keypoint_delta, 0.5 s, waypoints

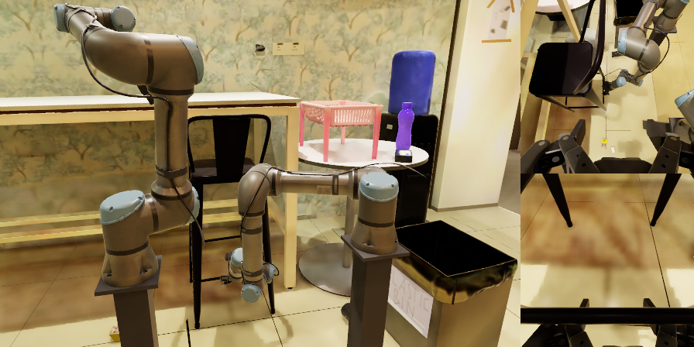R -134 961 1405, -14 80 58, 97 -1 25, 76. L -395 85 1260, 43 90 10, 22 0 -98, 87. Camera 1160, 0 28 96, 100 1 0

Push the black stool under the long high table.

R493499535504500500495502497 L500500500501500496499500504
